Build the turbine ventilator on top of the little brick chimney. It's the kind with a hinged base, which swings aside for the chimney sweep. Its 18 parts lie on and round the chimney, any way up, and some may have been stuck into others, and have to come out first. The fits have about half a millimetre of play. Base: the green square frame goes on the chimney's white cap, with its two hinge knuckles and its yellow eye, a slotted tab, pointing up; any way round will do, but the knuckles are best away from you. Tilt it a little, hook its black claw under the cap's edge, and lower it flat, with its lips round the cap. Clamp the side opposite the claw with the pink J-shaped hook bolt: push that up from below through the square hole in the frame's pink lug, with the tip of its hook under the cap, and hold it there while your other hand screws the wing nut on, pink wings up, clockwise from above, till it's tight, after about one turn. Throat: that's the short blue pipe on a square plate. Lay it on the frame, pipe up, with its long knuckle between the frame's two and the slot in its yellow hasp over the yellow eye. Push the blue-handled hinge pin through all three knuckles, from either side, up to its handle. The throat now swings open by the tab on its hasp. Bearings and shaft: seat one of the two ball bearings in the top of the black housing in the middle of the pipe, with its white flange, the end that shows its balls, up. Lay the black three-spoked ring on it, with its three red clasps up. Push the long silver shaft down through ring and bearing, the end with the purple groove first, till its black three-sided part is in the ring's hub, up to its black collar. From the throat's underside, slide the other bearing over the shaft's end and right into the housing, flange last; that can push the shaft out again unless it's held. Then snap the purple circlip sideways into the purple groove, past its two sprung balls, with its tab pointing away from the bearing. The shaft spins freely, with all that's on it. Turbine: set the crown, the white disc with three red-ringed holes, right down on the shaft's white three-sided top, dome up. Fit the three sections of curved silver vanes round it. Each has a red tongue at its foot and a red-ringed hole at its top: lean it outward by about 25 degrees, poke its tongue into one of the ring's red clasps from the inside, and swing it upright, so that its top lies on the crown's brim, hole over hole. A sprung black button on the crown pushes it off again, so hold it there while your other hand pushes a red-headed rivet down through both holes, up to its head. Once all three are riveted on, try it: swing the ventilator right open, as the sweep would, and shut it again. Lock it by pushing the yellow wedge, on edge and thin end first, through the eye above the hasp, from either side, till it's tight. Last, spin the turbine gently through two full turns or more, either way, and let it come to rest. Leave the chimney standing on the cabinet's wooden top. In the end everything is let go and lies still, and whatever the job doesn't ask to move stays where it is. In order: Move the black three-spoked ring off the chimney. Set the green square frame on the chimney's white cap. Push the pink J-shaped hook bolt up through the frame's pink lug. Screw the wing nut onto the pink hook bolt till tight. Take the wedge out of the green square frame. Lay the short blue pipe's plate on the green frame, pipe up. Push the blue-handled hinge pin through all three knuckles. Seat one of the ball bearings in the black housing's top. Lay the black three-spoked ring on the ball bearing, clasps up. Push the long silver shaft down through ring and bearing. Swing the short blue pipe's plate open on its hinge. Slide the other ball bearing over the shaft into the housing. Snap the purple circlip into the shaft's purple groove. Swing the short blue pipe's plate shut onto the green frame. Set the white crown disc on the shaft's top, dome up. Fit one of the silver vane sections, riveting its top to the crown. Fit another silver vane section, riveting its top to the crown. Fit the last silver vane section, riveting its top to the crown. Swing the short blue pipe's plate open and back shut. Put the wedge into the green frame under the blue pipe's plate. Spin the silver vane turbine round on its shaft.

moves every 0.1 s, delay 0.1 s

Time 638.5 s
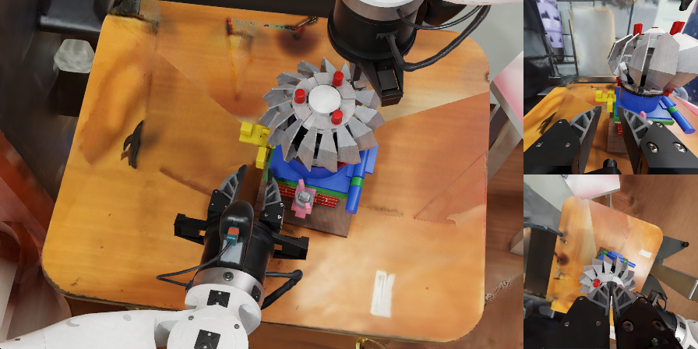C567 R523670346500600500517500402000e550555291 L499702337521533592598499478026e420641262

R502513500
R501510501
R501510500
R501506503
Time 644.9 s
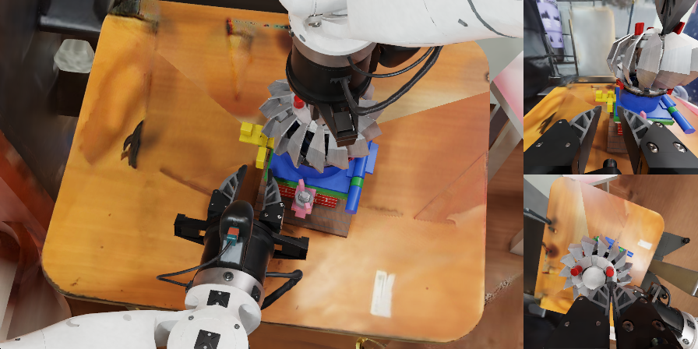C567 R516675340501600500518500402000e546557291 L499702337521533592598499478026e420641262

R519499505
R516499509
R514499512
R510500516
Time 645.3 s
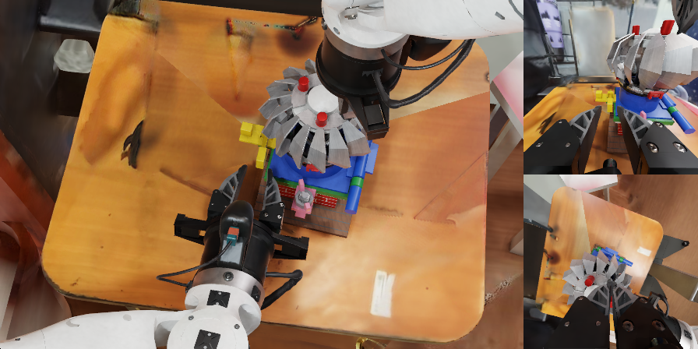C567 R522675343501600500518500402000e549558292 L499702337521533592598499478026e420641262

R506501518
R500501518
R497501517
R493500515
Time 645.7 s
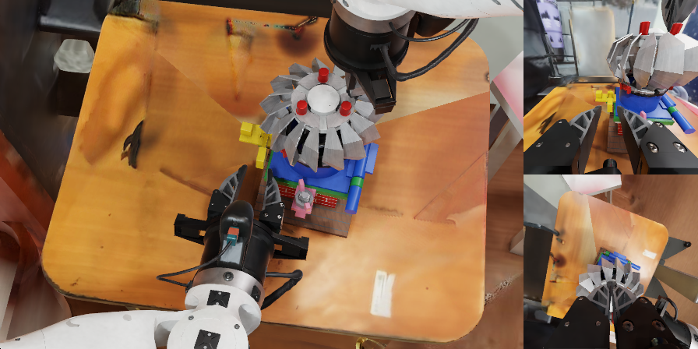C567 R523675349501600500517500402000e548561293 L499702337521533592598499478026e420641262

R492500513
R490500509
R490501505
R491501503
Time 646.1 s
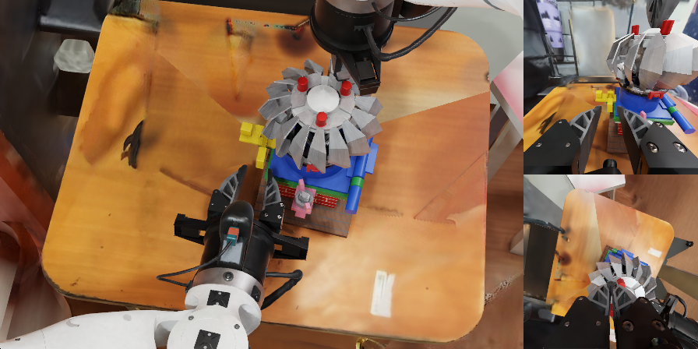C567 R519675353501600500518500402000e545565295 L499702337521533592598499478026e420641262

R492500501
R494500501
R495500500
hold
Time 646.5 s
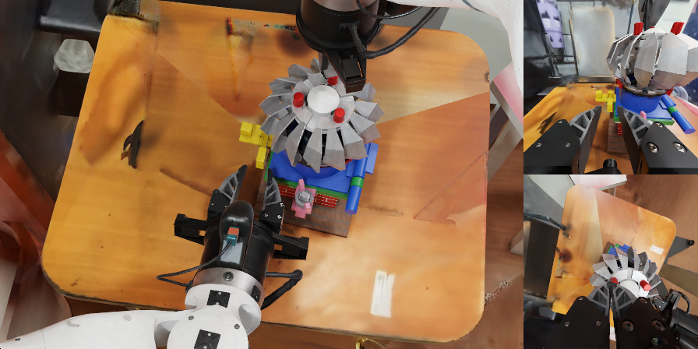C567 R517675354501600500518500402000e544566295 L499702337521533592598499478026e420641262

hold
R500491500
R500482500
R500472496500500501529
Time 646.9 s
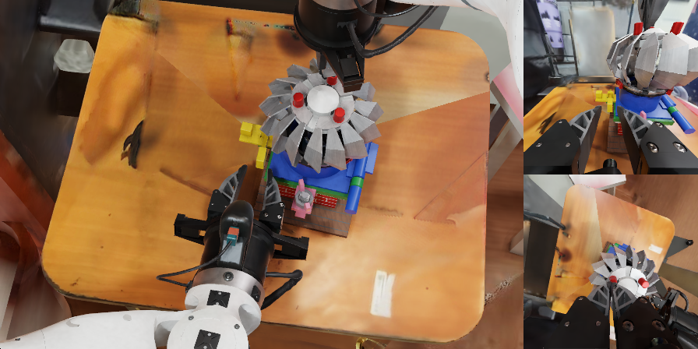C567 R516672354501600500518500402000e544564294 L499702337521533592598499478026e420641262

R500469491500500501529
R499467489500500500520
R499467488
R499480494
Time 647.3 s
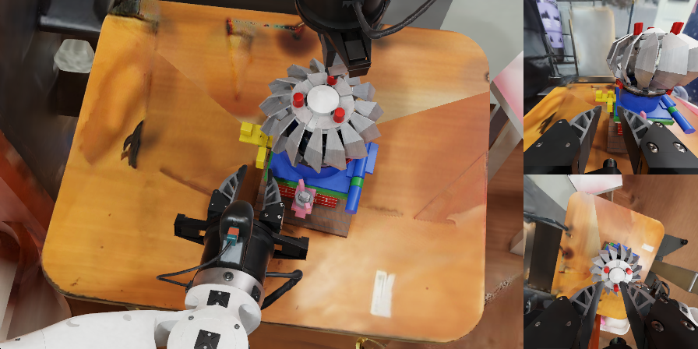C567 R516659349500600499518499402029e545556290 L499702337521533592598499478026e420641262

R500493499
hold
hold
hold
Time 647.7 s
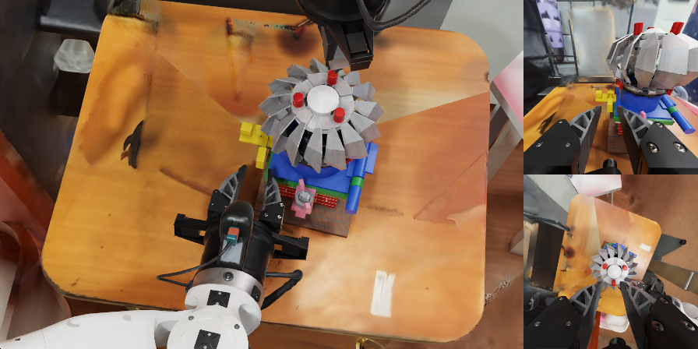C567 R516658349500600500518500402029e546553289 L499702337521533592598499478026e420641262

hold
hold
hold
hold
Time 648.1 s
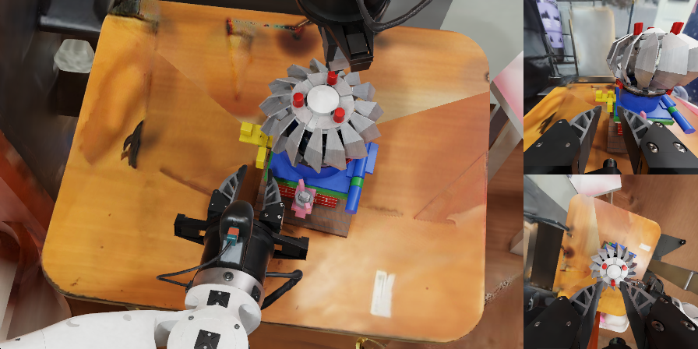C567 R516658349500600499518499402029e546553289 L499702337521533592598499478026e420641262

hold
hold
hold
hold
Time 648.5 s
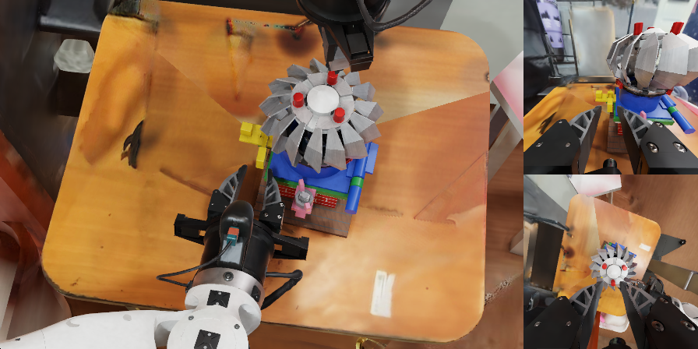C567 R516658349500600499518499402029e546553289 L499702337521533592598499478026e420641262

hold
hold
hold
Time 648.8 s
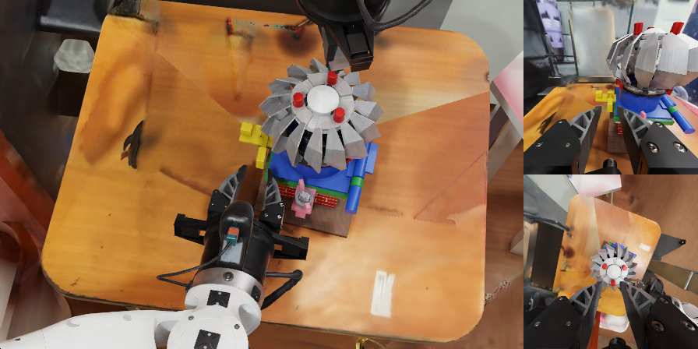C567 R516658349500600499518499402029e546553289 L499702337521533592598499478026e420641262

hold
hold
hold
hold
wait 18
done
